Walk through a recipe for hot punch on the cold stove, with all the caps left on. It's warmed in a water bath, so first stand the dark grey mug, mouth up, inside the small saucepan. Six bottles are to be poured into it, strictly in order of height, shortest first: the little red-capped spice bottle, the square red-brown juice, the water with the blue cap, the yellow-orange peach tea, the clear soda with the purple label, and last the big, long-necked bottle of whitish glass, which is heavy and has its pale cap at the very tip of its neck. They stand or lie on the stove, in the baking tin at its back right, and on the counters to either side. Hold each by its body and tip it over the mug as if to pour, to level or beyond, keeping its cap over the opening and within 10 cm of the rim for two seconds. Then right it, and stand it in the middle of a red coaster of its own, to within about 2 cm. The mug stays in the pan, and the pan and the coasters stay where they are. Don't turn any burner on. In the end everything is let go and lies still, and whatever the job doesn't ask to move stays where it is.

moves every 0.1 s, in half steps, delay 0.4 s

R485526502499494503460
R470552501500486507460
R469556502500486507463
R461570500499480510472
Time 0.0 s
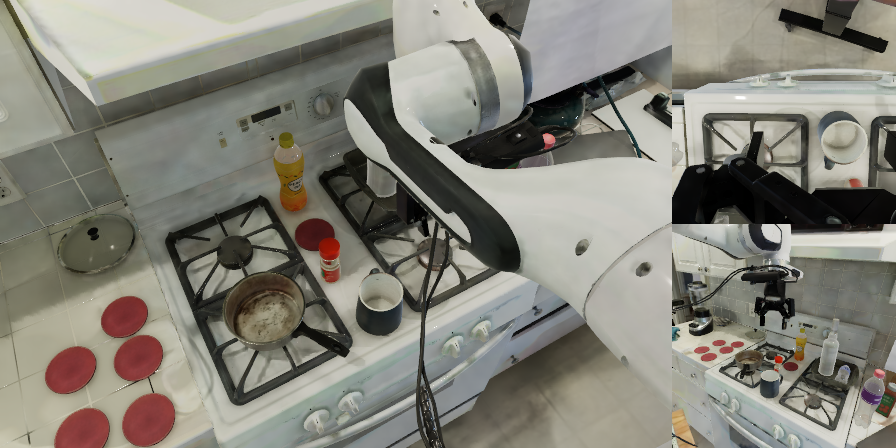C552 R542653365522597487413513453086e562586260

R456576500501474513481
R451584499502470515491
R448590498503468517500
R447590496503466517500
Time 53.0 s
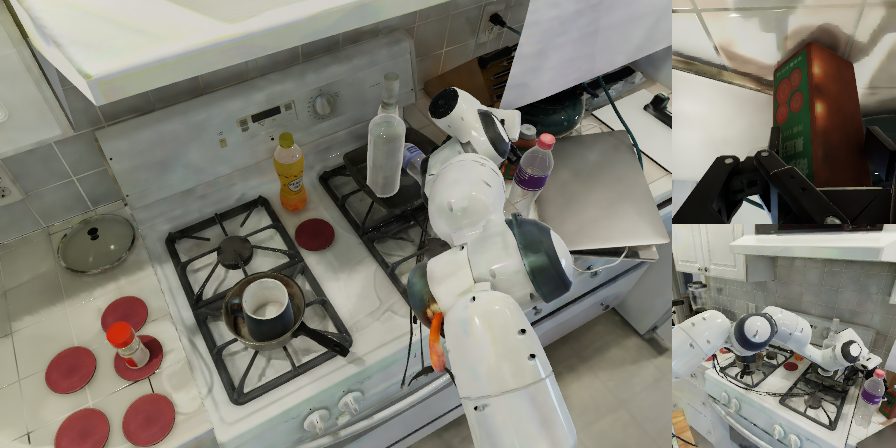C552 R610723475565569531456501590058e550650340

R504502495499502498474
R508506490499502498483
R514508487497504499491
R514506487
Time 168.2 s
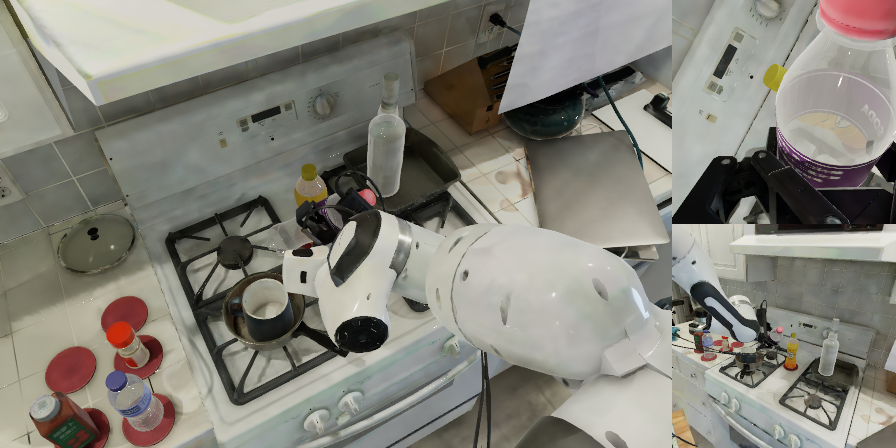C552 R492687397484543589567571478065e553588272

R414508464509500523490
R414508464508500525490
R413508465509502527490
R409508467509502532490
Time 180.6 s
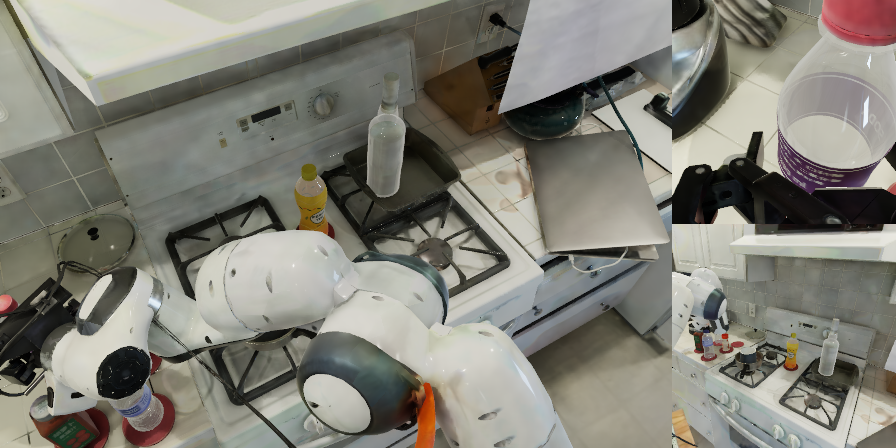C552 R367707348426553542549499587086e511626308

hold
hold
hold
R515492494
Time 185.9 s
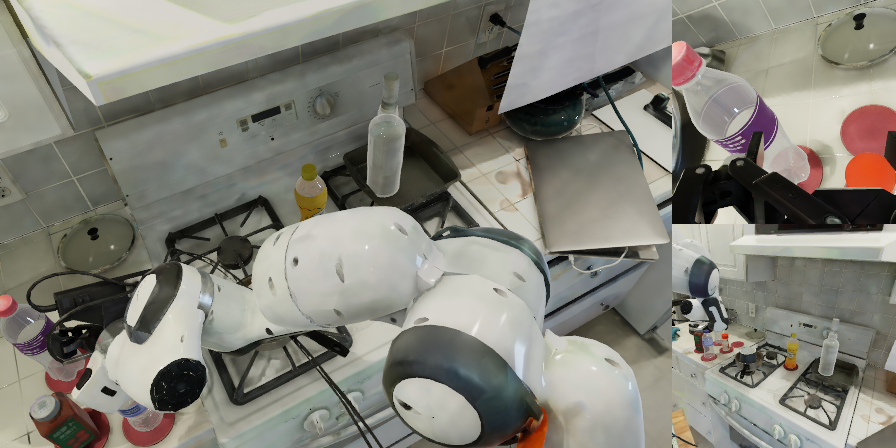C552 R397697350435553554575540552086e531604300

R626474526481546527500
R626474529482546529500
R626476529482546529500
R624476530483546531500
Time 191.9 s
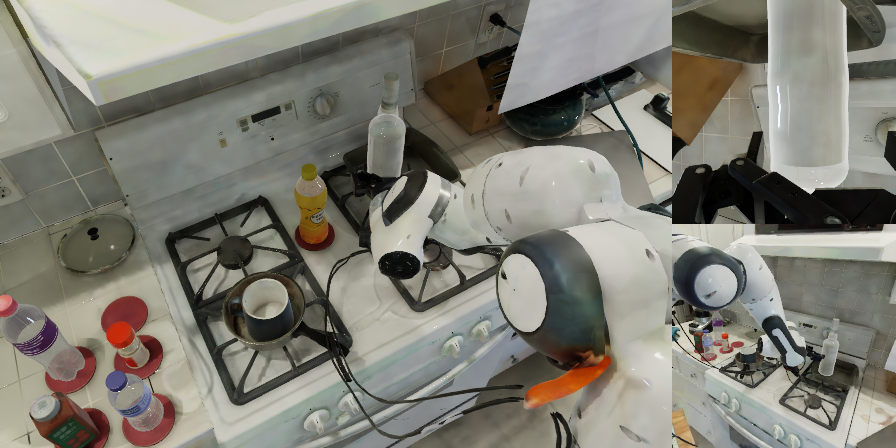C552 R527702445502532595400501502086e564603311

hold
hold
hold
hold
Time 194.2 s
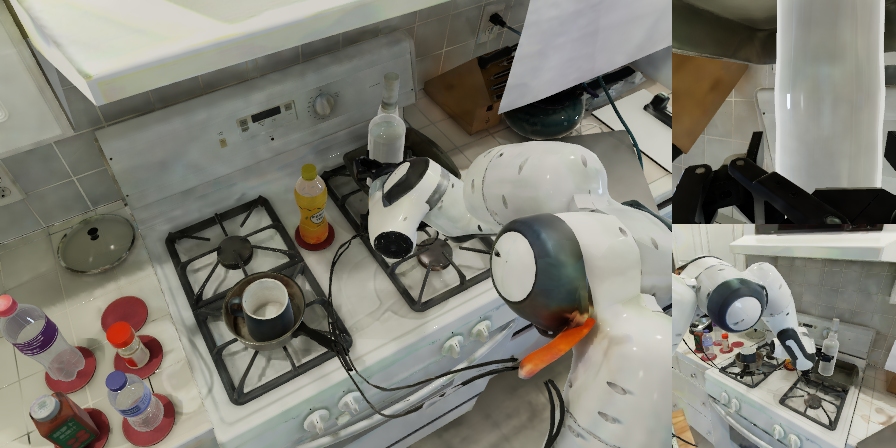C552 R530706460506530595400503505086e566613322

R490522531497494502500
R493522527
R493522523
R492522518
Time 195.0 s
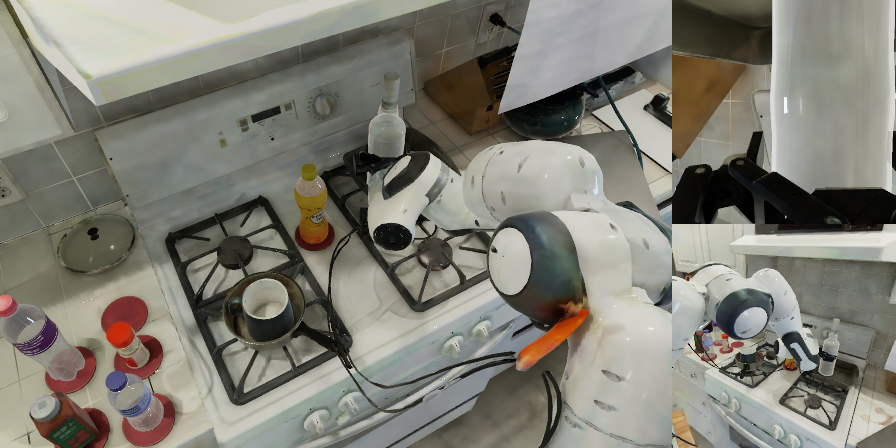C552 R529707465505530595400503505086e567617325

R499506505
hold
hold
R501496497
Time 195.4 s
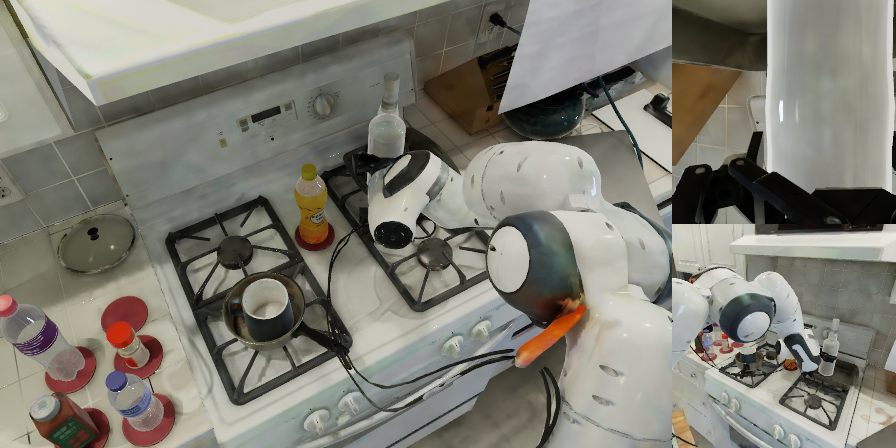C552 R529709466504531595400502503086e567618326

R500496496
R500496496
R500496496
R500496496
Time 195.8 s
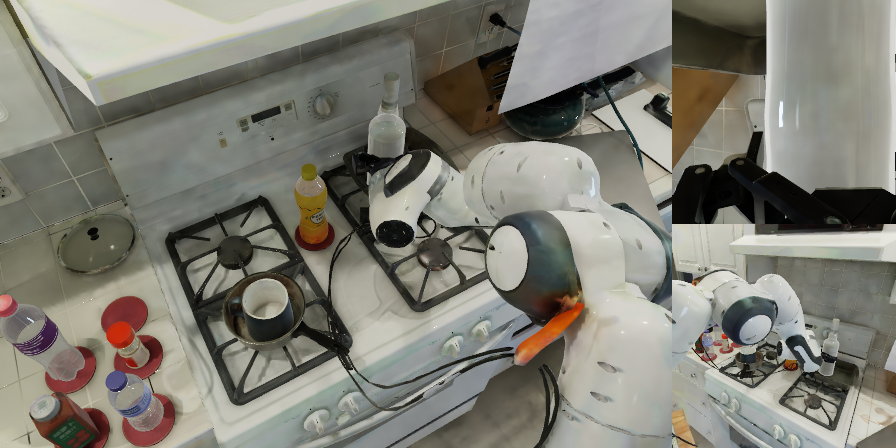C552 R528710467503531595400502502086e567619327

R500496496
R500496496
R500496496
R500496496
R500496496
R500498496
R501498495
R502500496
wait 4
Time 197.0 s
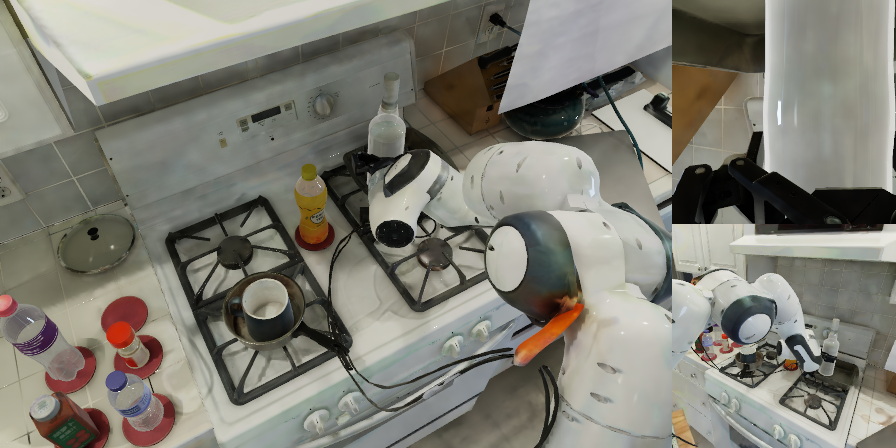C552 R528710467503531595400503502086e567619327

hold
R500500500500502500460
R500500500500502500460
R500500500500502500460
R500500500500502500460
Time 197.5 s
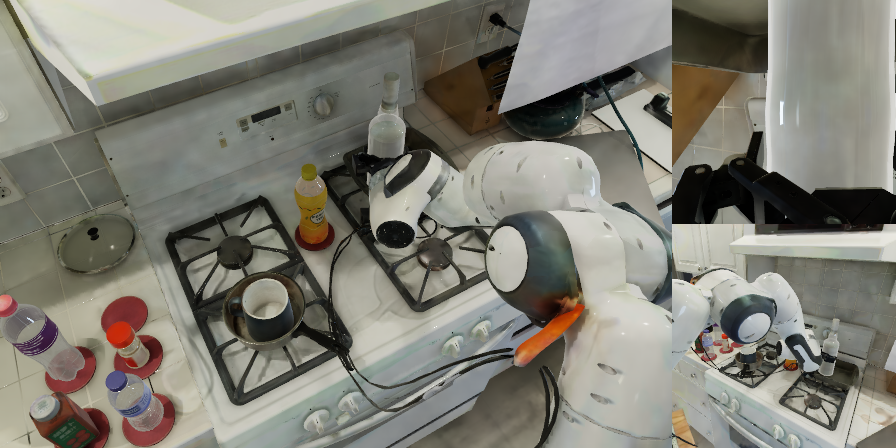C552 R528710467503531595400503502086e567619327

R500500500500502500460
R500500500500502500460
hold
hold
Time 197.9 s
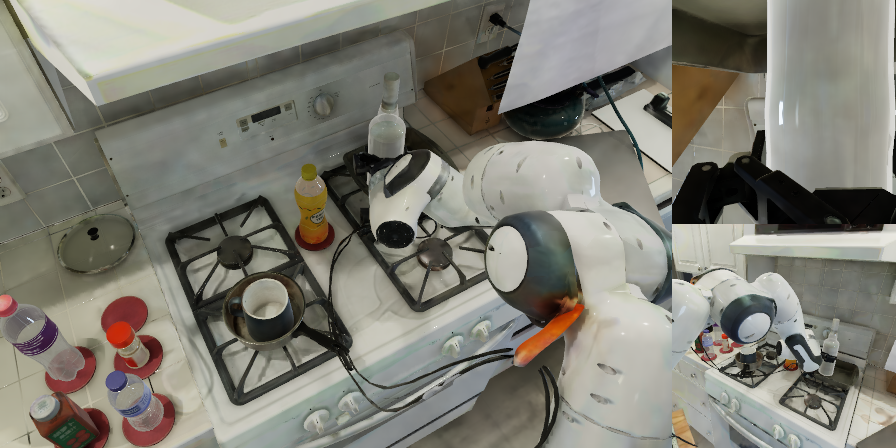C552 R528710467503531595400503502081e567619327

hold
hold
R498484501
R498466501
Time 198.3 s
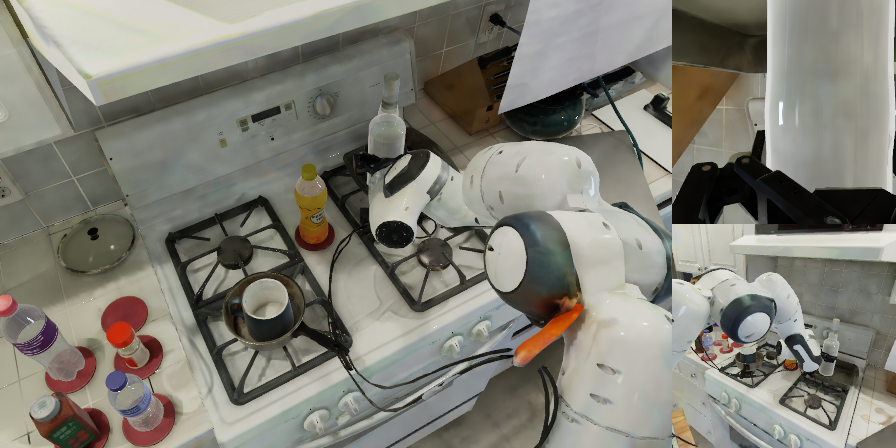C552 R528710467503531595400503502081e567619327

R498434501
R498402501
R497376499502494492490
R495356499502492487490
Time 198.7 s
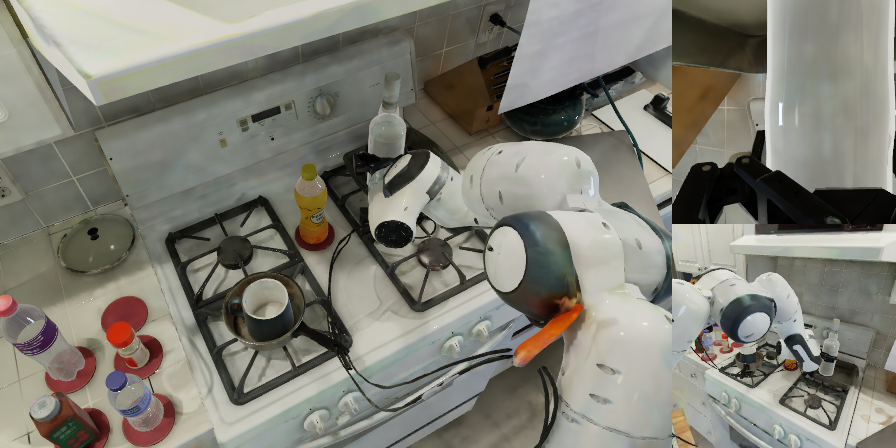C552 R529710467504531595400502503081e567618326

R492356482500490472490
R489366465496488461490
R482388446495486452490
R476406431492482447490
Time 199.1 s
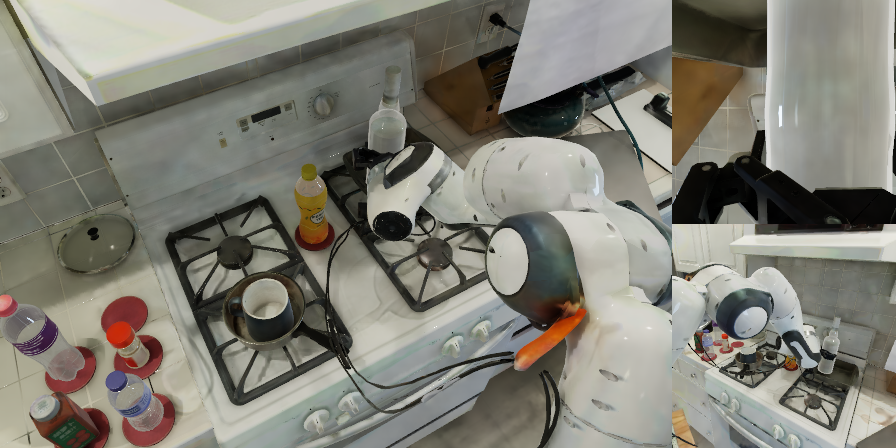C552 R528705466504534594400502504081e566615324

R475424417490476448490
R477434409489470449490
R482440406491466452490
R487442406491464457490
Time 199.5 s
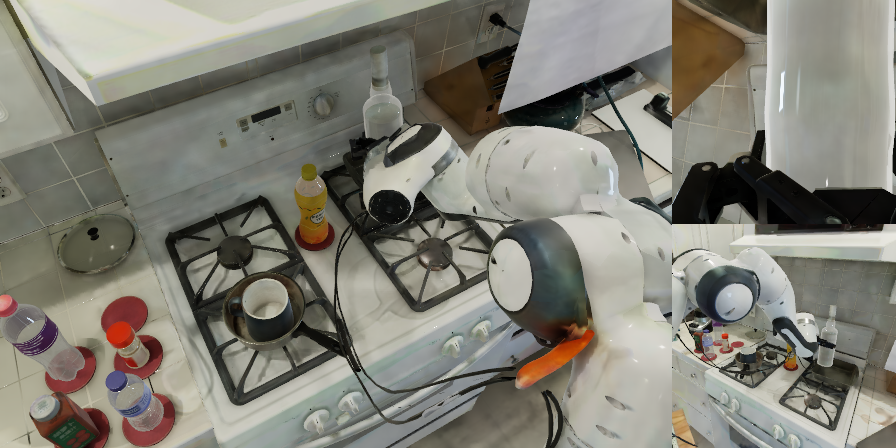C552 R526693461506538592402517499081e564608317

R488444408493464460490
R488444408497466463490
R486446409499466463490
R483448408502466464490
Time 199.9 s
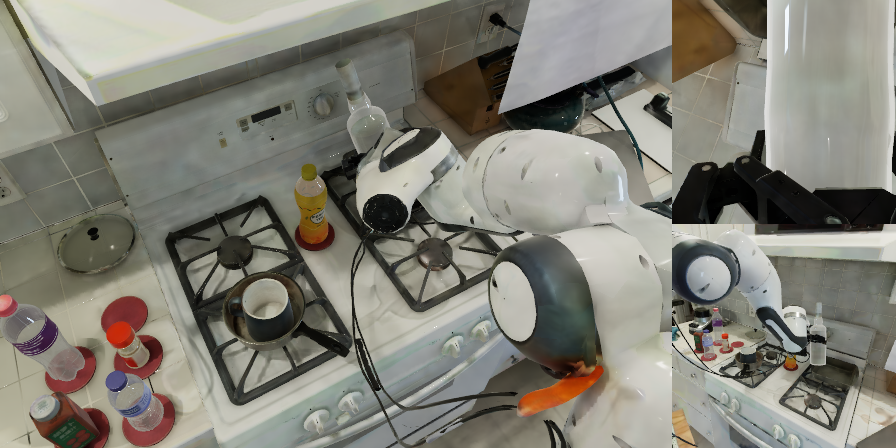C552 R521691447502546589409537483081e561600307

R483448408504468463490
R483448408504470463490
R484448410506470462490
R484448410506472462490
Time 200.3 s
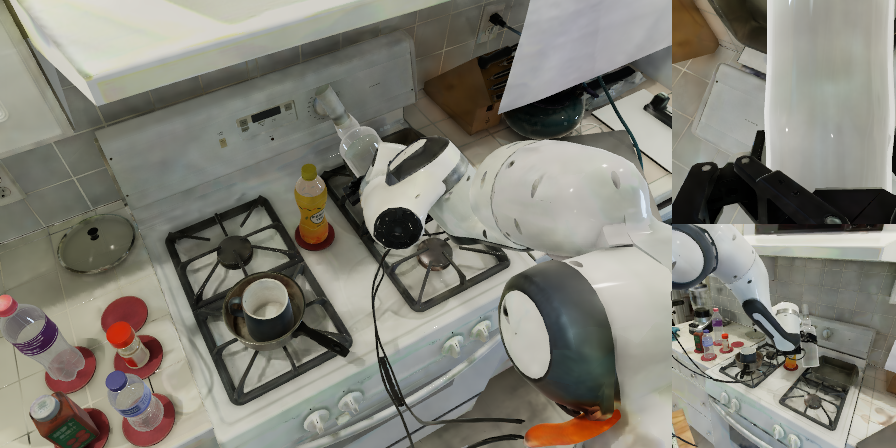C552 R519691430496553585420550465081e560594296

R484448410507474461490
R485448411509476460490
R483450411511478459490
R481450412512478456490
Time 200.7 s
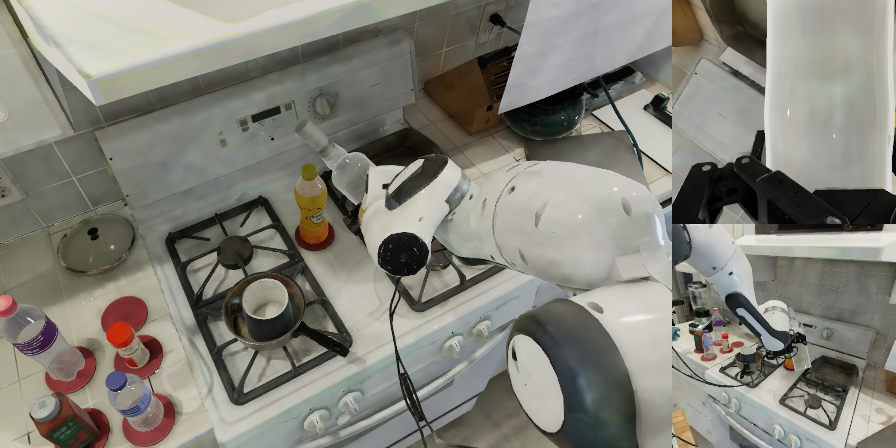C552 R517693417494556582432558455081e558591287

R483450415513480451490
R485448423515480447490
R489444449516484456490
R492444458518486455490
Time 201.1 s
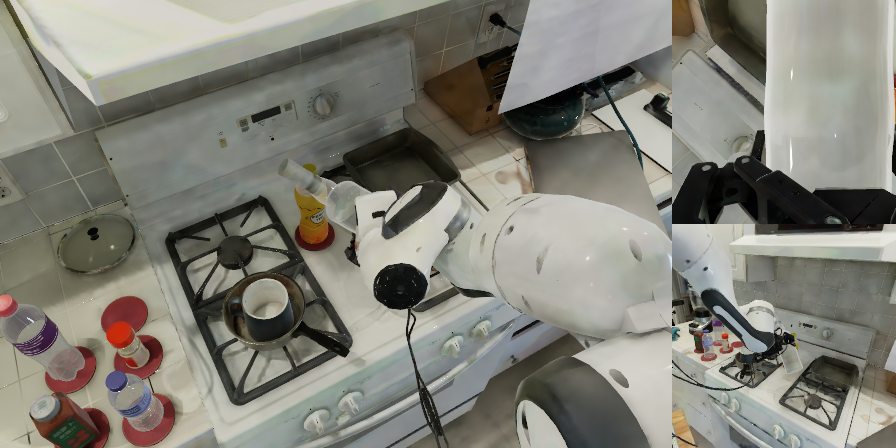C552 R515694402495559580447567448081e557588275

R492444470518486455490
R490444478517486458490
R485446483516488456490
R485444490515488459490
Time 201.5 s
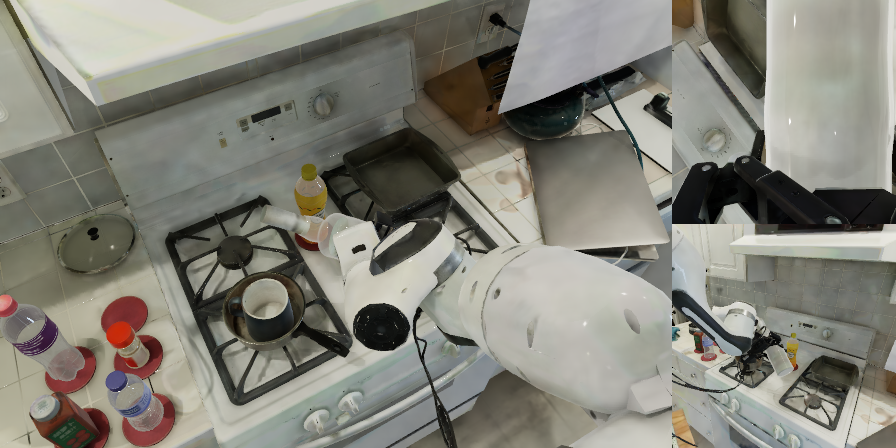C552 R514696387502560580466576444081e554587262

R481444495516488460490
R478442501515488466490
R478444506516488463490
R476444507515490459490
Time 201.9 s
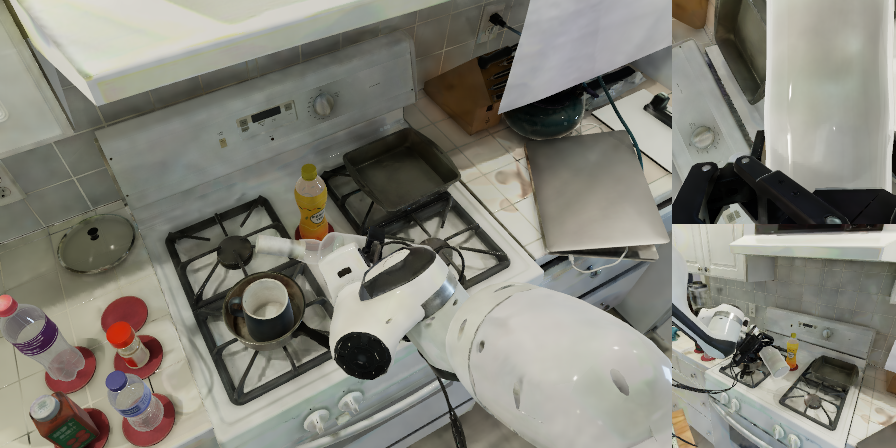C552 R515697381510559580480580444081e552587256

R476444510515490459490
R472446512514490460490
R470446515513490462490
R468446521512490465490
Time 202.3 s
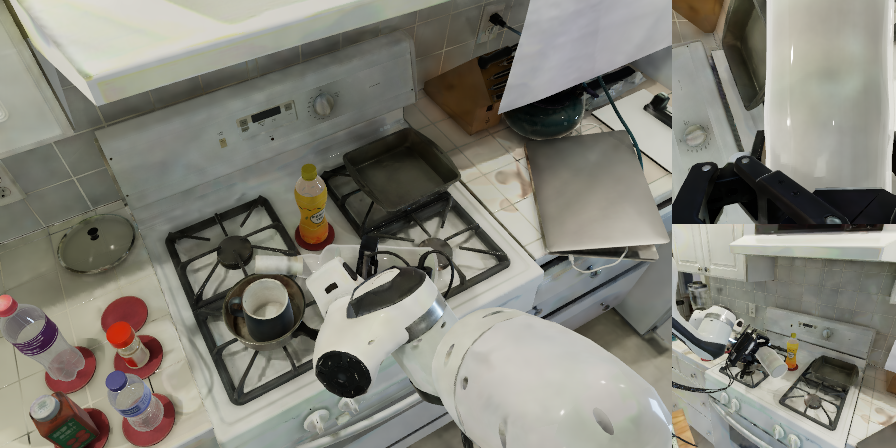C552 R516698377518555581496583444081e551588252

R466448522511490471490
R464450526508490479490
R462452527508492486490
R461452528508492490490
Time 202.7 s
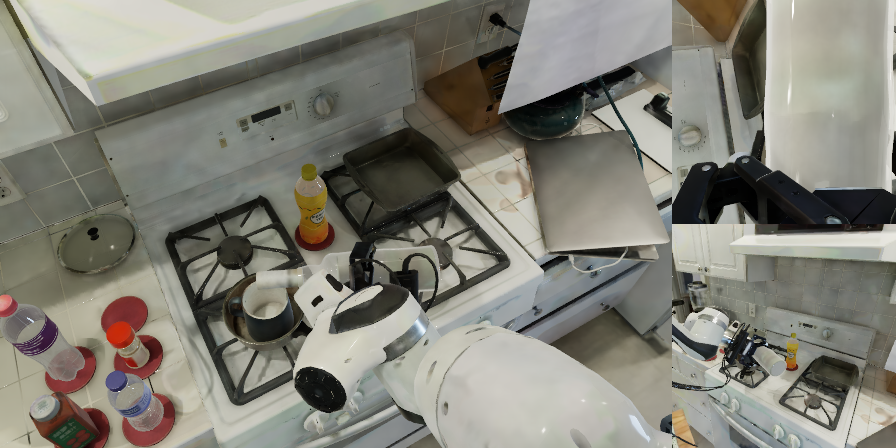C552 R517698375526551582508583445081e550588251

R461452528509492492490
R459452529509490492490
R461456528509492495490
R471466522507494496490
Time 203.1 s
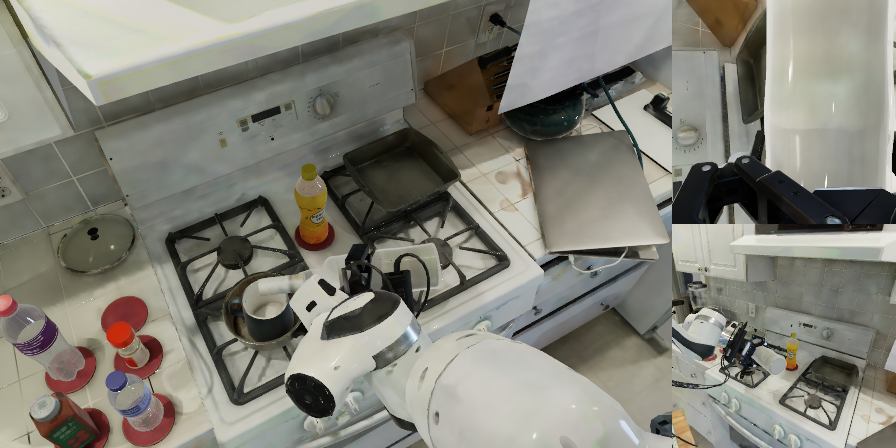C552 R517697375529549582515583446081e549588251

R486482515
R498496508
R505506501
R507508500
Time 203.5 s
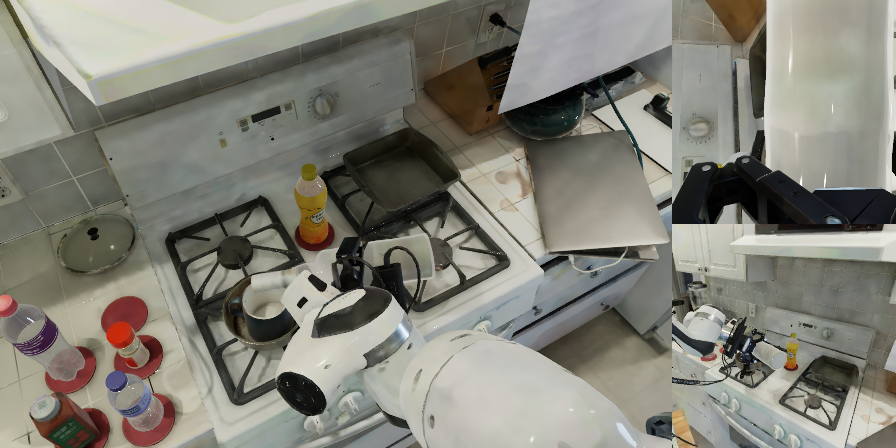C552 R513693377528545584519584449081e549589250

R505506501
R505502501
R505500501
hold
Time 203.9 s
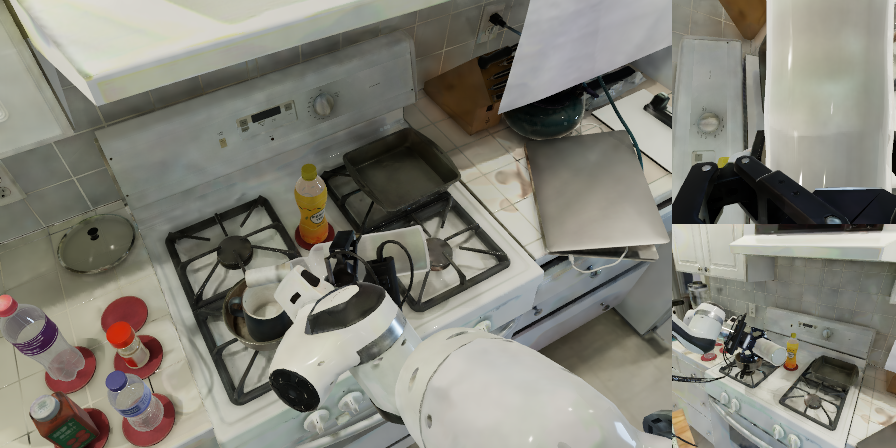C552 R511691378528544585520584450081e549589251

hold
hold
hold
hold
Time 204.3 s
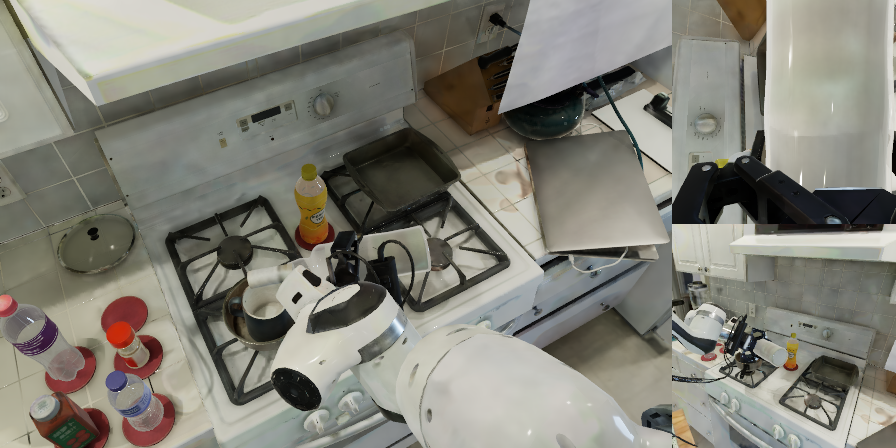C552 R512692379528544585520584450081e549588252

hold
hold
hold
hold
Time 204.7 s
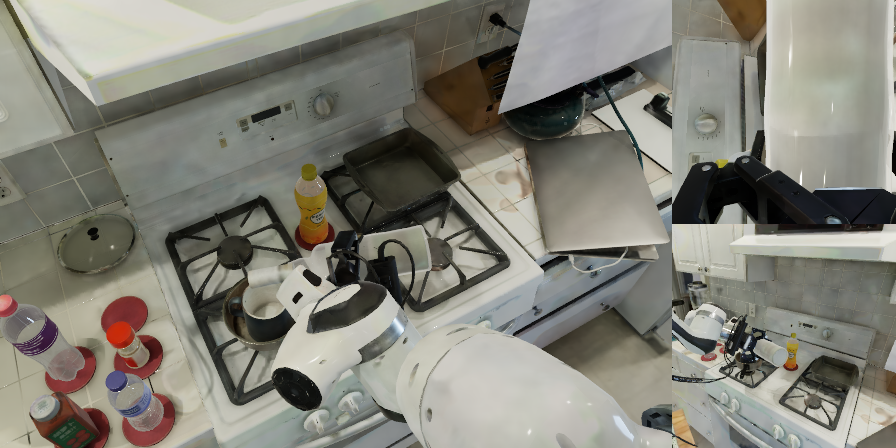C552 R512691379528544585521584450081e549588252

hold
hold
hold
hold
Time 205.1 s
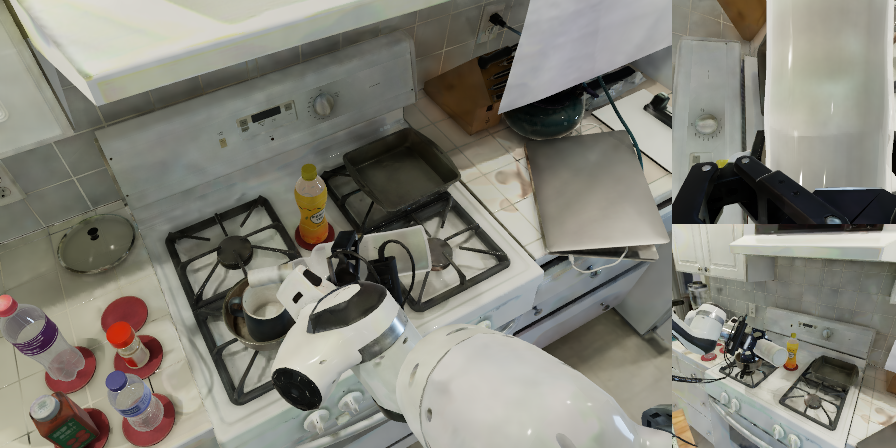C552 R512691379528544585520584450081e549588252

hold
hold
hold
hold
